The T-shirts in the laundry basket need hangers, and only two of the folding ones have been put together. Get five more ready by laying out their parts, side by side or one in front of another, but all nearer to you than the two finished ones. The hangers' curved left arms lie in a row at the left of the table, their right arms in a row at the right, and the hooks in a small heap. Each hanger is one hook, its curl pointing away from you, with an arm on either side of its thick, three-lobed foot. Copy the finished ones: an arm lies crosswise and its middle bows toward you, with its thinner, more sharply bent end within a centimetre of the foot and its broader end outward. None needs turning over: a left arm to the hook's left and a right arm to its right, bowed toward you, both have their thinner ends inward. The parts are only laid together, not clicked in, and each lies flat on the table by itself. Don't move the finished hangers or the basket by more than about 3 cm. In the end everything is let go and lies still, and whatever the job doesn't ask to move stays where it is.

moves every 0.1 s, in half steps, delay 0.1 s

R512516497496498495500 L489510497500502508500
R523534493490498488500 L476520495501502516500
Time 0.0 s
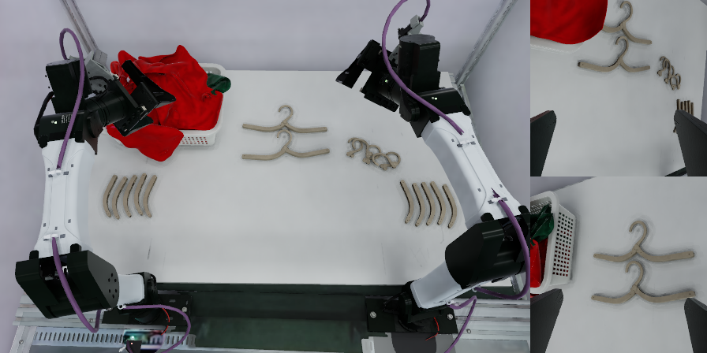C560 R548662404473548583585552497092 L439661387540550577570429510092

R538556489486496479500 L458534491500504529500
R552576485480494473500 L444546487500504537500
R562590484477494469500 L437552485500506544500
R562594482474492468500 L435554483499508546500
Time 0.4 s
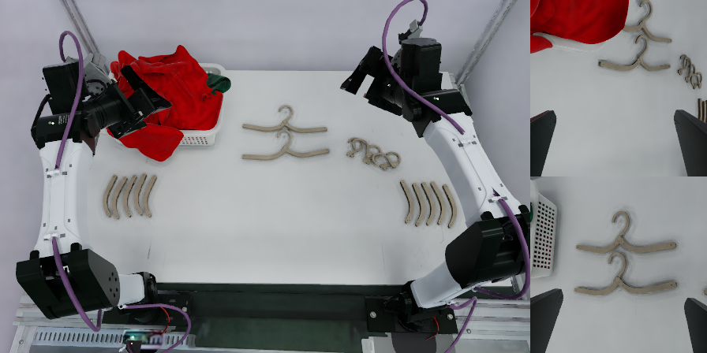C560 R551666403475553581588547496092 L436664387537553576576435509092

R559594481474490468500 L435550483499510548500
R559592481474490468500 L435548483502510549500
R560592478476490467500 L435552483502510549500
R562592478476490467500 L435552483502508549500
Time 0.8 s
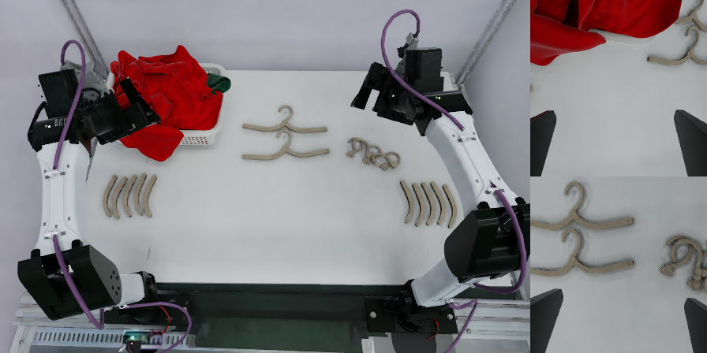C560 R560679401482566572594532494092 L426673384526562574589454507092

R562590478475490465500 L433542484504508549500
R563586482476492467500 L434530488508510550500
R550564486482494474500 L446510495512508540500
R546558485483494476500 L452502499513508538500
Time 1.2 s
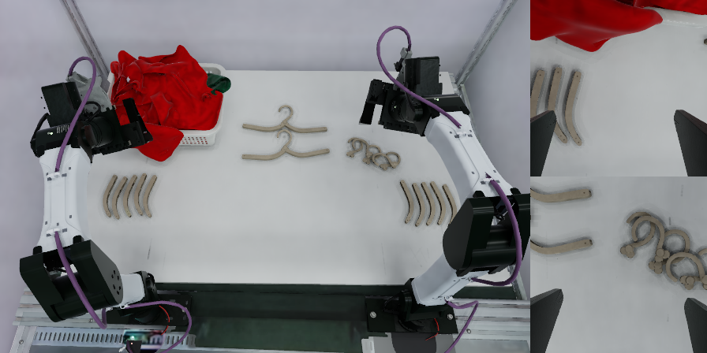C560 R568691399488576564598519496092 L418683381517570570596472505092

R542550486486496479500 L457498502512506534500
R540548488486496479500 L457500502511506532500
R540550486486498481500 L459498501512504528500
R536544488487498483500 L463496502511504524500
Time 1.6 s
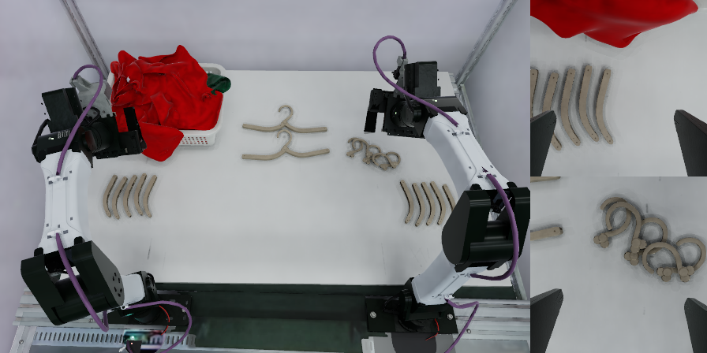C560 R571696397493580560599511497092 L414686380511571570599483502092

R532536489488498487500 L470490503512502521500
R529530492490498488500 L474486505512502519500
R526528490491498490500 L476486505511502518500
R526528490491500490500 L476486505511502518500
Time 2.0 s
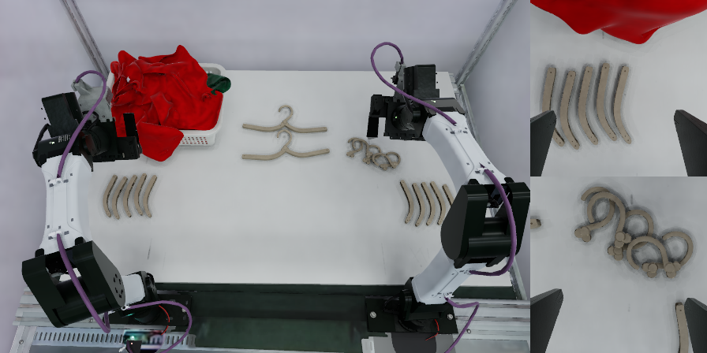C560 R575700397497582556600505498092 L411689379506572569600491500092

R524530489491500490500 L474488505511502518500
R523528491491500490500 L478488504511502516500
R518524491491500492500 L481482506512502511500
R517516493494500493500 L485480506513500509500
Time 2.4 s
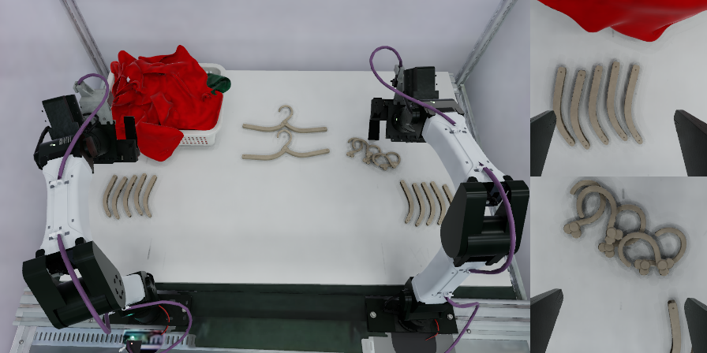C560 R576703396499584555600502499092 L409690378504572569600496499092

R515512494494502495500 L488478508512500507500
R515512494 L491478507512500507500
R513512494 L492478509510500505500
R511510495 L491480507510500505500
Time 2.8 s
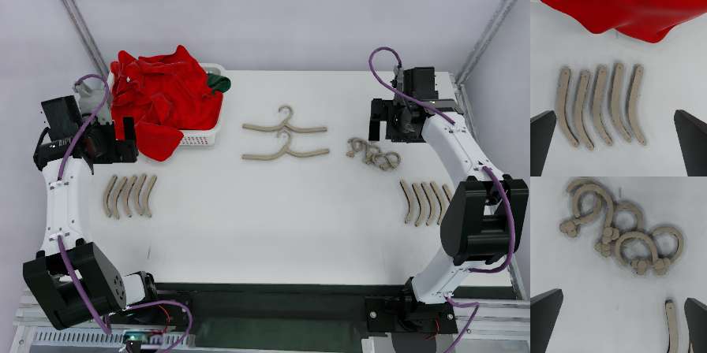C560 R577703396500584554600501499092 L408690379503571571600498498092

R507508494 L493488504506500505500
R503504495 L495494504
hold
hold
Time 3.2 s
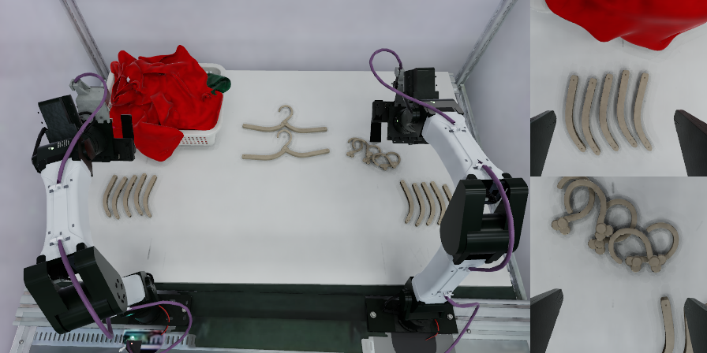C560 R578704395501585553600500498092 L407688379501568573600500498092

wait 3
R503506503496492501500 L505512496
R504512507492484500500 L509522495499504498500
R508528512483472499500 L514548492498508499500
R503536518477464500500 L519566488496512499500
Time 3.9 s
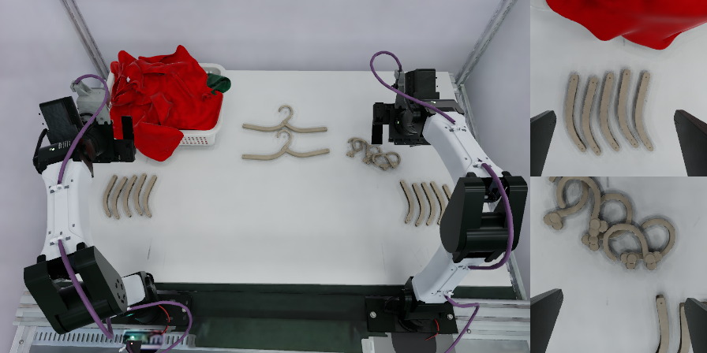C560 R579706395501586551600499500092 L407689379501568573600500498092

R500538523475456499460 L522574490496514499460
R499540519471452500460 L525572493498516499460
R500540515470450496460 L526568497500518500460
R499540511470450496470 L527568499500518500470
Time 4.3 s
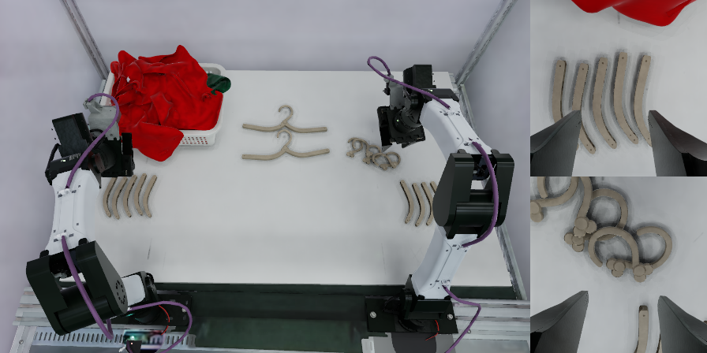C560 R582714398496593538599497516054 L408701376503572569600500496054

R499538504471452494475 L529566500500520500475
R501532502474458495488 L528560502499518498487
R500524500478464496500 L526554505499516498500
R496510499485474498500 L523538506501514496500
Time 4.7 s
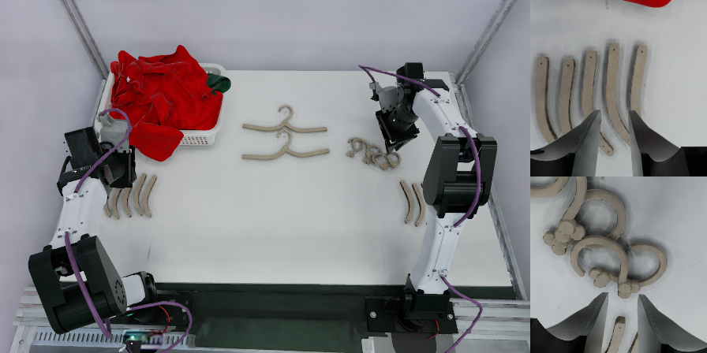C560 R583722401494597522593497536024 L410711374505574567600502490025

R493498496492484500500 L522532504501512496500
R491490496496490501500 L520528505501512496500
R490486501499494502500 L521532502499510496500
R490486503 L522534498496510495500
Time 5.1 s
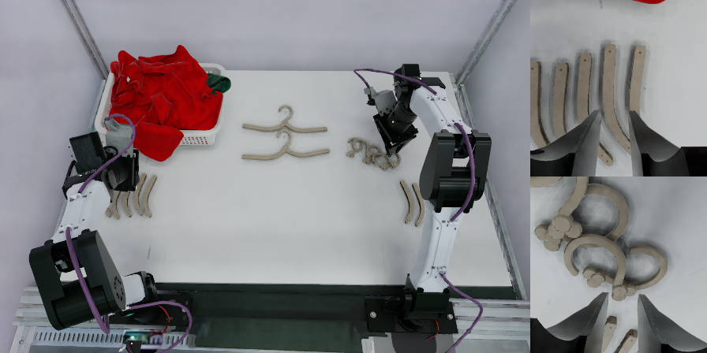C560 R584725400494599514589499545024 L411716374507573568599503487025

R489486505 L522532498496510495500
R490492503 L520530498496510495500
R490498501 L522530498496510495500
R493502498 L522528498496510495500
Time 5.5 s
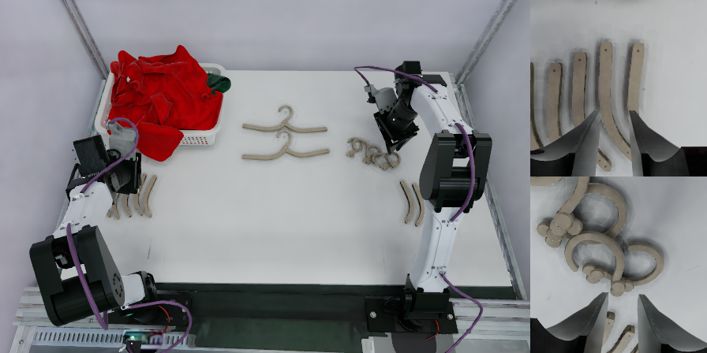C560 R584723401494599515589498546024 L411719374508574567599503486025

R494502500 L522522498496510493500
R496502501 L520516498496508495500
L518512499496508495500
L518512499496506495500
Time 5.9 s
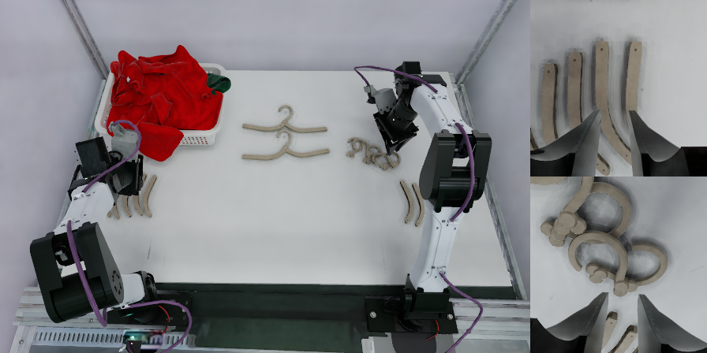C560 R583724400493599514589500546024 L412721374508574566599503484025

L518512497496506495500
L516510497498506494500
L512506497498504494500
L506504498
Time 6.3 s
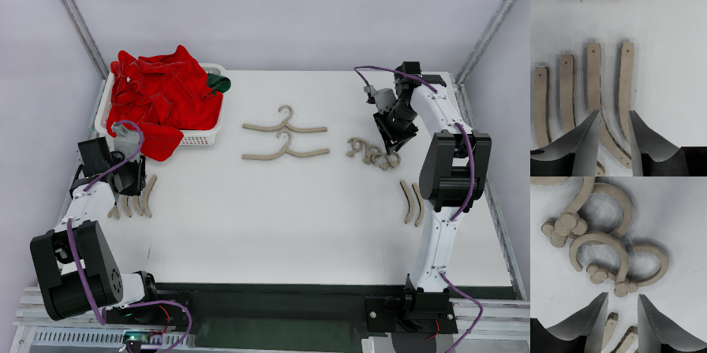C560 R583724400493599514589500546024 L413722374511575566598501482025

hold
hold
hold
hold
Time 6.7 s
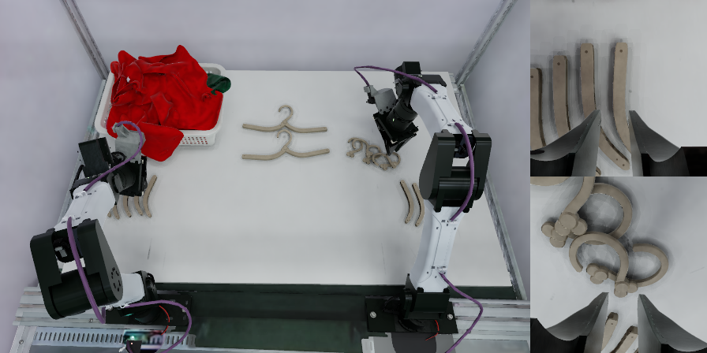C560 R583724400493599514589500546024 L414722374513575565598500481025

hold
R497518503 L502520499
R495534504 L504538499
R495540506500498500500 L504544499
R496544499 L502538499
R497542497 L498520509
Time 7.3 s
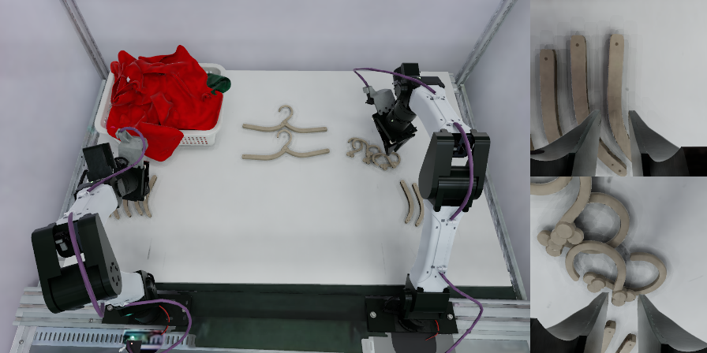C560 R583726401493599515589500546024 L415728372514576563598498481025

R496530495 L498506513505500503500
R497520497 L496502509
R497514497 L500500506
R496512495 L499498504
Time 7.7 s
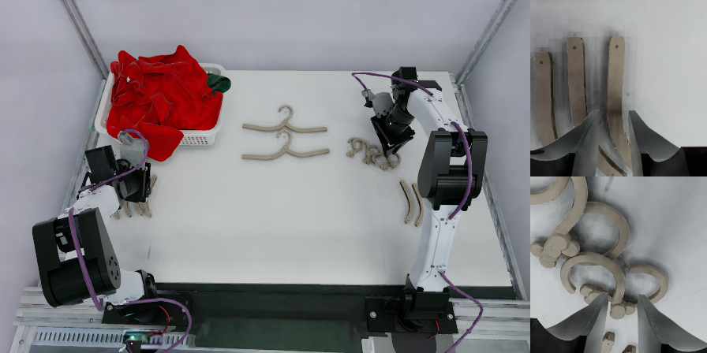C560 R583729402493599515589500546024 L415730373514575564598499480025

R498512494 L499506504
R498514492 L499514502
R498512492 L499518502
R498508494 L500520500
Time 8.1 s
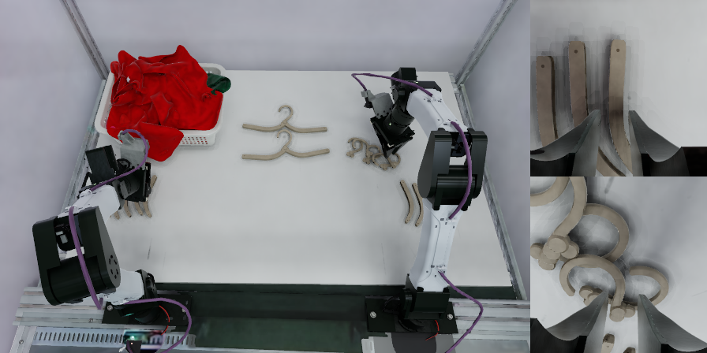C560 R583730401493599515588500547024 L414731373514575565598499480025

L499512502
L499506502
R501504502
R500510500
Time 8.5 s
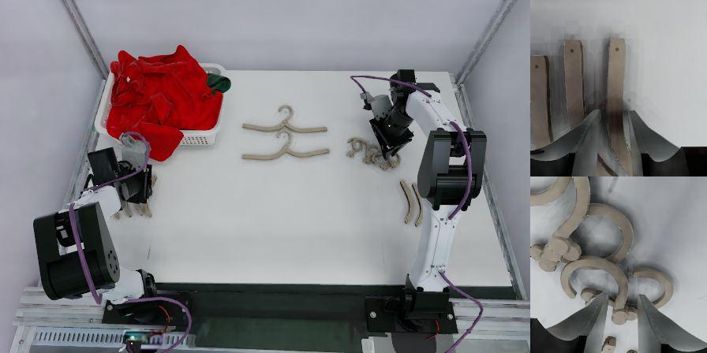C560 R583731401493599514588500547024 L415732373514575565598499480025

R500514500
R499516498
R500516500
R500512500
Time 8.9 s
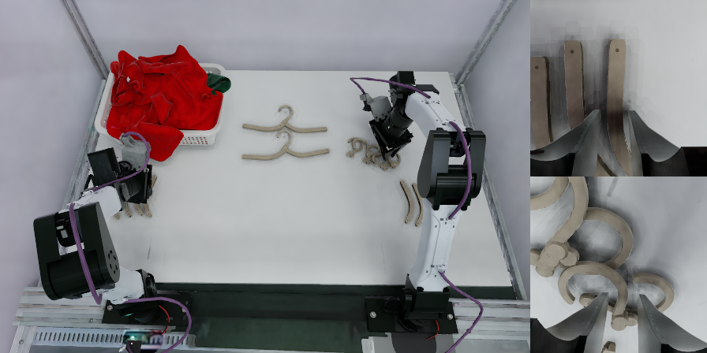C560 R583732401493599514588500547024 L415733374514575565598499480025

R500508500
R500504500
hold
hold
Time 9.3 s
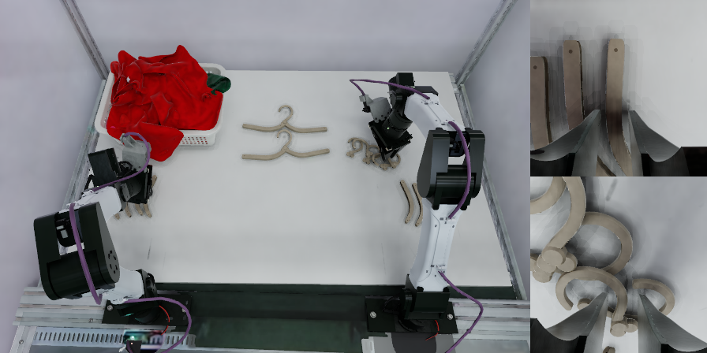C560 R583733401493599514588500547024 L415733373514575565598499480025

hold
R500502500500500500484 L498500501501498502476
R500502500500500500484 L498500501500498500476
R500502500500500500489 L500500500500498500485
L500498500500498500490
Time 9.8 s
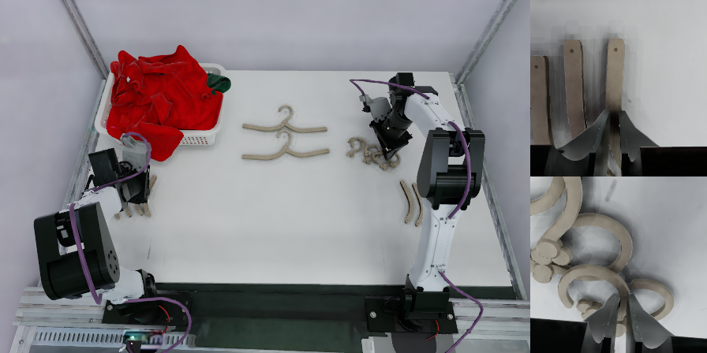C560 R583733401493599515588500547009 L415733373513575565598500480011

L500498500500500500490
L500498500500500500490
R499500498500500500492 L498468499
R499500498500500500492 L498438499
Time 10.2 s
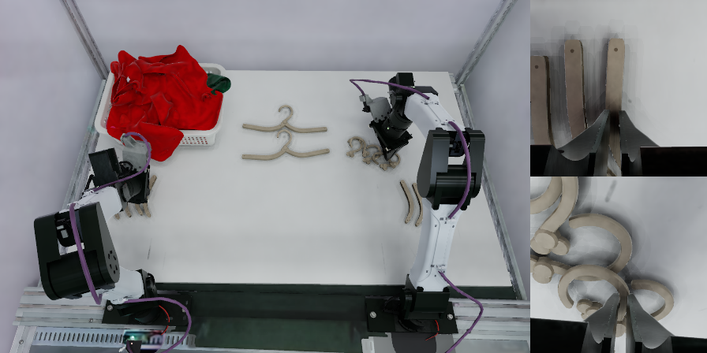C560 R583734401493599515588500547009 L414733373513575565598501480011

R499500498500500500493 L498432499
R501466496498500501493 L499416504502492501490
R503432495498500501493 L504422499502486499490
R493414490498506501493 L510448485498472499490
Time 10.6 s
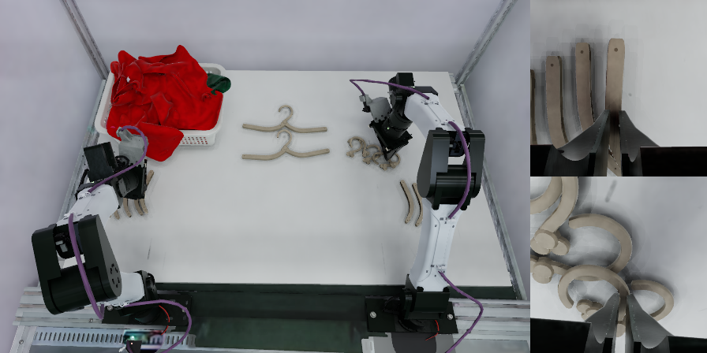C560 R583733401493599514588500547008 L414725374511574566598501481011

R484402488500510500493 L517468479497460497490
R460426470500522500493 L518484476497448497490
R442440456502532499493 L515498471497442497490
R432448451506542498493 L510508464497436497490
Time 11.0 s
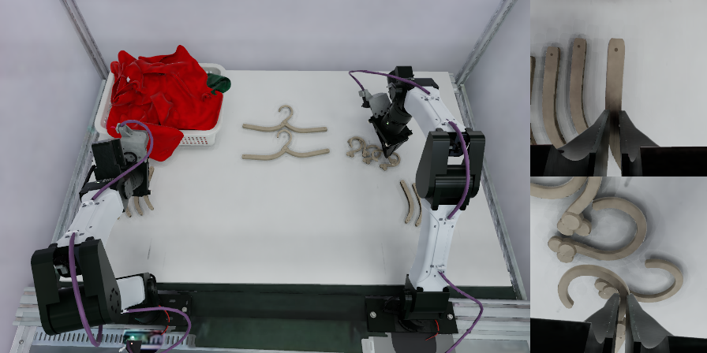C560 R581728400492599512589502546008 L418720373504574567600502492011

R430456453508548498493 L505508465497434497490
R434464465512552497493 L503504468499432498490
R438468472512556497493 L499502469500430500490
R438470474512556497493 L498504465500430500490
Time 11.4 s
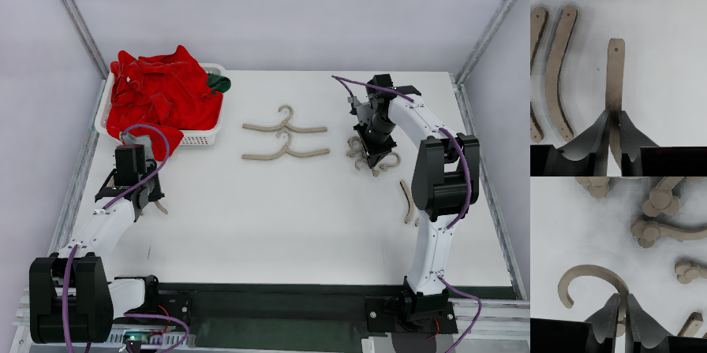C560 R567726389494599509595503530008 L423722368487575565598500519011

R436470475514556498493 L498504463500430500490
R436470475514558498493 L495506462500428500490
R436468473514558498493 L495508462501428502490
R435468475514558498493 L496514466499428502490
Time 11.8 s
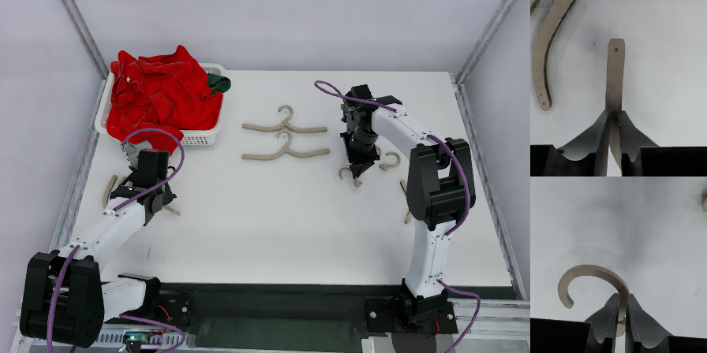C560 R556727382498600509599501510008 L426723364471576559589499545011

R436470475514558498493 L497512470501430504490
R436472473513558496493 L496506478504434505490
R438472472513558496493 L494500481506438507490
R438478474513558496493 L486508487506454507490
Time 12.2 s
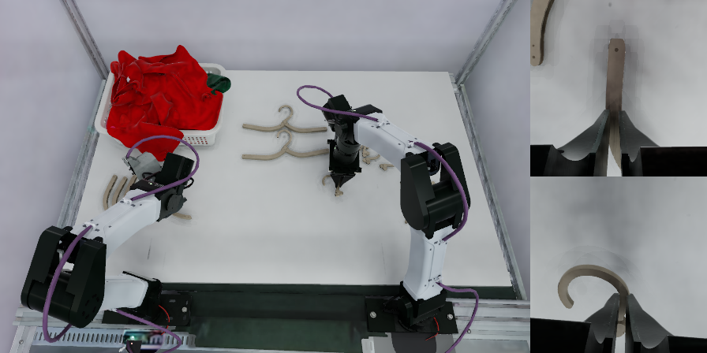C560 R544728375502600510599499489008 L429728360457578546574501567011

R438482472514558498493 L483516492506468507490
R440486472514558498493 L480516495504480507490
R438490472514558498493 L480514495503488510490
R444488481514554498493 L482510495503492510490
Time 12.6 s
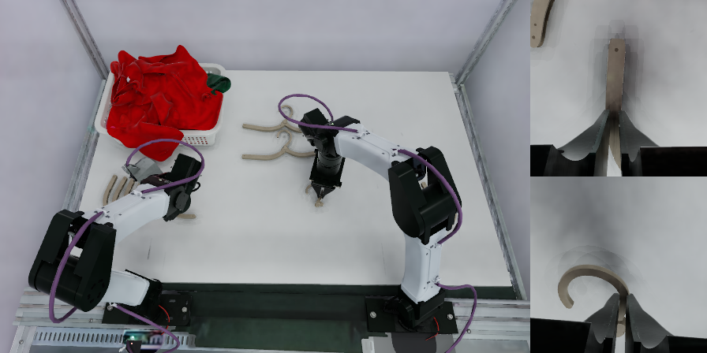C560 R533730368506599509595497469008 L430731359452577541565499576011

R450488485514550498493 L482502497503492510490
R475500499512540497493 L482498497502494508490
R494516508510530497493 L484496496500494508490
R508520514507520496493 L484496496500496508524
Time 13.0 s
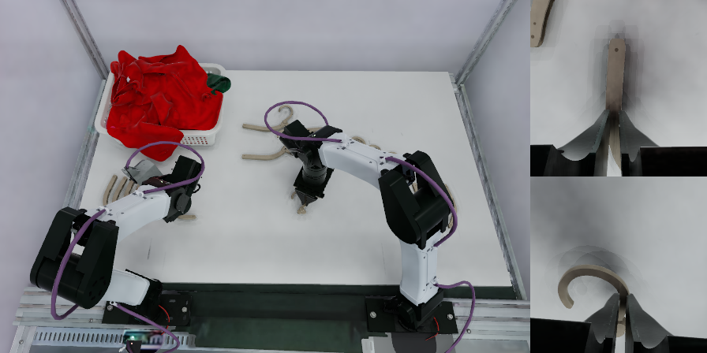C560 R524731363507599511589499454008 L429732359451577542563499577011

R512520513507514494493 L484496494498496509524
R511510516507512494493 L480490497489498499522
R511502518507510496493 L481484499481500485500
R513496517507508494493 L484486503471504473500
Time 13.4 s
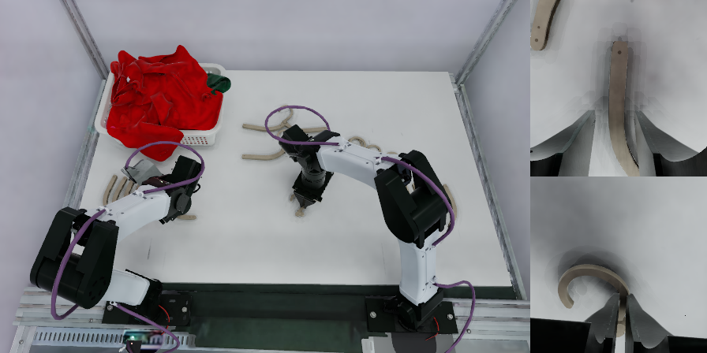C560 R524734363507599511587499450008 L429732359450576542563499578034

R515496515507508494493 L495488510469510463500
R514496513507508494493 L509494510465516458500
R514496513507508494493 L513504502463520457500
R513496511505506494493 L515506500460520455500
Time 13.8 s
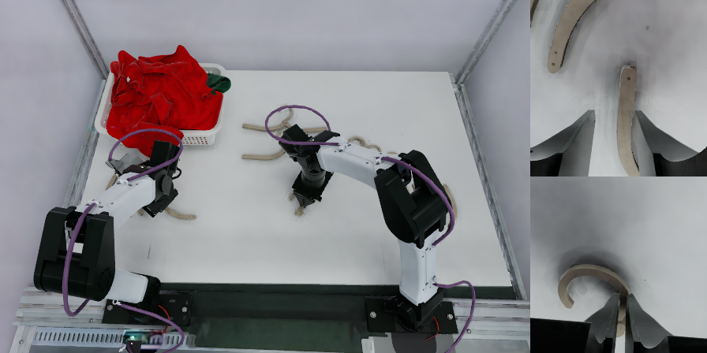C560 R524734364507599512586500449008 L423731361459586530559501581034

R509496508503504495493 L515502500463520452500
R506496505 L517498501463520452500
R505496503 L517496501465520452500
R505496503 L517494501465520452500
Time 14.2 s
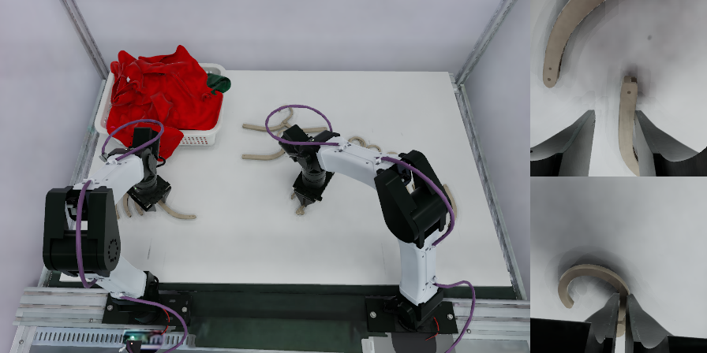C560 R524734364509599513585499448008 L422732362476596515562503579034

R505496503 L516494499465518450500
R503496503 L517492495474516462500
R503496503 L520490490483514471500
R499496502 L523492487492512479500
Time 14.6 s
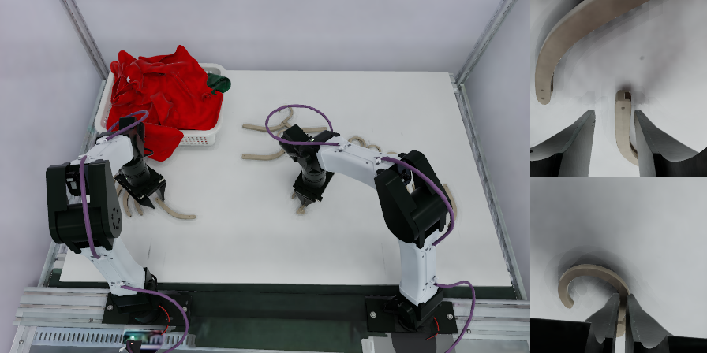C560 R525734365510599514585499447008 L421734364492600502565504576034

R496496501 L521496492497508484500
R496498499 L516498497498506486500
L514502498499506488500
L514508498499506488500
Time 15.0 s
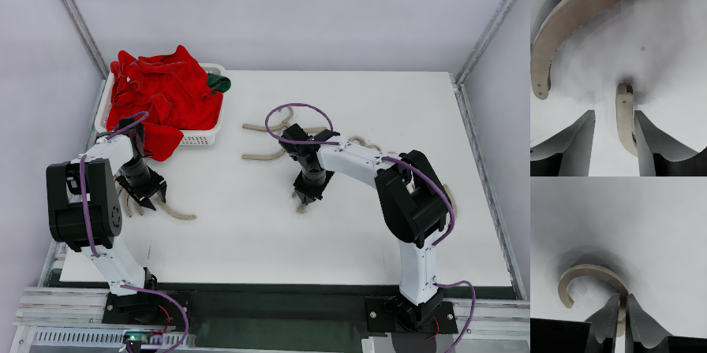C560 R525734365510598515585499447008 L422734362495600499566504575034

L512506499499506490500
L512504499499506490500
L513502496499506490500
L513502496499506488500
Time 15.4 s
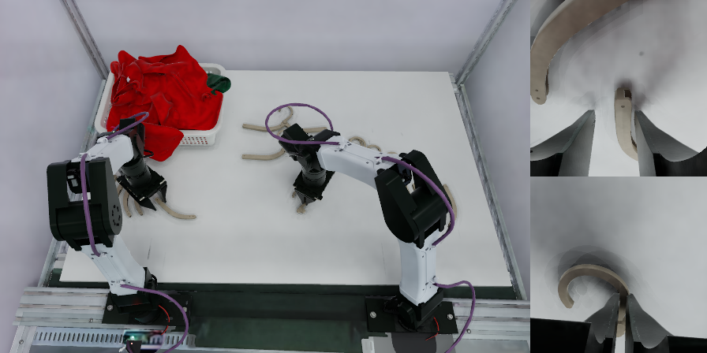C560 R525734365510598514585499447008 L422735363495600499567504574034

L513502496499504488500
L513502494499504488500
L511500495499504490500
L507500496498502494500
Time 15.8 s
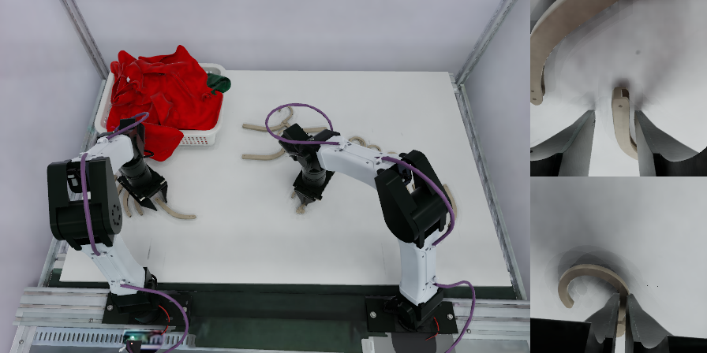C560 R525734365510599514585499447008 L423735363497600499568502574034

L503500497
hold
hold
hold
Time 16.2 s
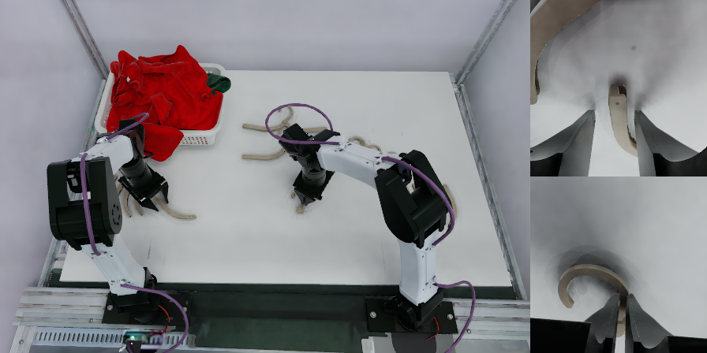C560 R525734365509599514585499447008 L424735362500600499568501573034

hold
R502500499500500500527 L499500498500500500467
R502500499500500500527 L499500498500500500467
R502500499500500500524 L499498498500500500478
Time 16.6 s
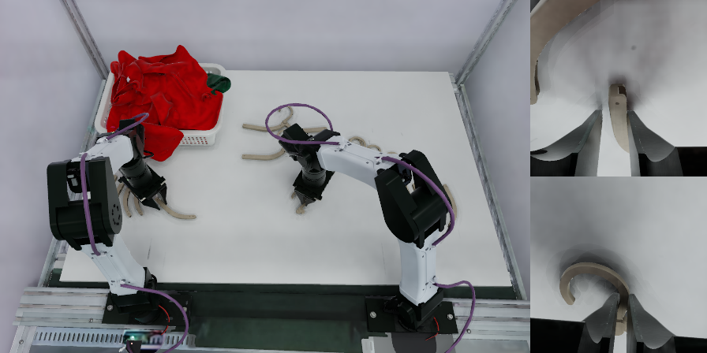C560 R525734365509599514585499447010 L424735362500600499568501573023

L499498498500500500490
L499498498500500500490
L499498498500500500490
hold
R502464499 L500464500
R501430498 L502428499
R511410501502496499500 L513410501502498499490
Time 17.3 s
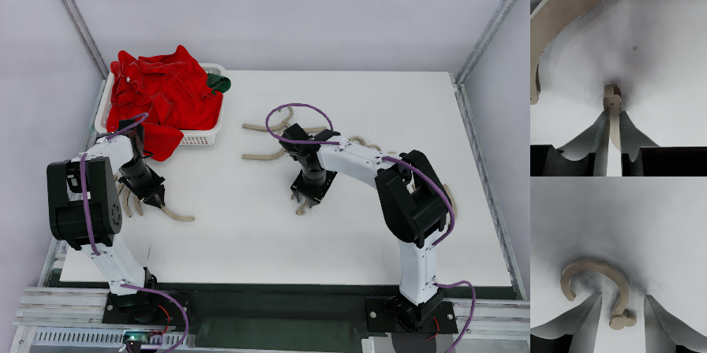C560 R525734365510599514585499447034 L424735362500600499568501573011

R517400508505494503500 L521398508506496500490
R544422508505484503490 L547420505509490502490
R567450508504478501490 L572448496504482501490
R581474508504472499493 L591470490502478499490
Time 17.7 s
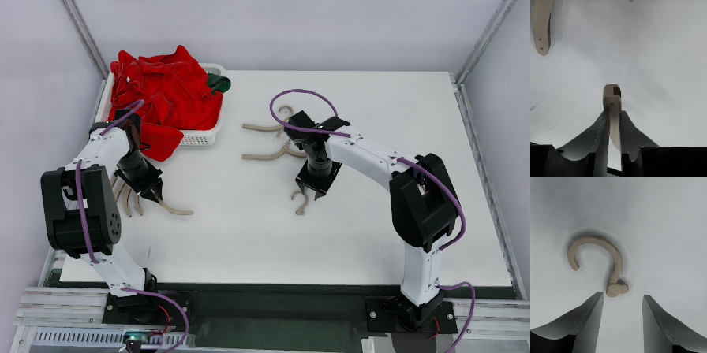C560 R528722366509599514586499449028 L426724361500600499567501574011

R584488503504466499500 L593480492502472499490
R577492509506462500500 L591484490504468499490
R571488517509460504500 L591486490504466499490
R569488524512460505500 L591486490504466499490
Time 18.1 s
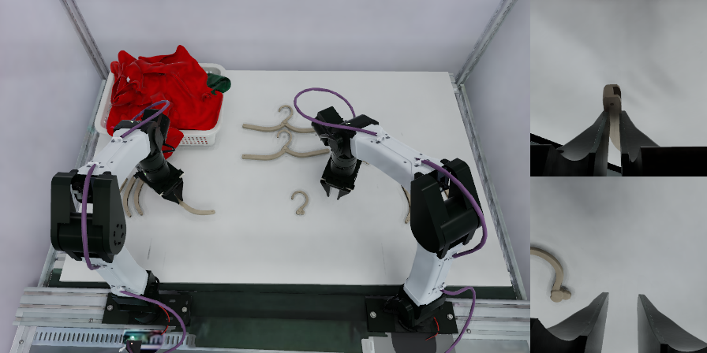C560 R543721365510599512591496459024 L440723360500600498563502578011

R570488526512460505500 L591486490504466501490
R569490524511460503500 L591488490504466499490
R569490524511460503500 L591488490504466499490
R569490524513460502500 L591486490504464499490
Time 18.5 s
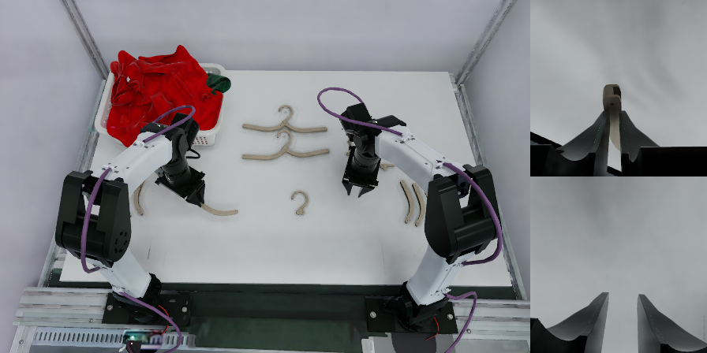C560 R556721366508599514596496472024 L454723358500600498555502584011

R572488525514460504500 L591486492504464499490
R572488527514460504500 L592488494504464499490
R570488528514458504500 L591490499504464499490
R570494528513458502500 L595496504504464499490
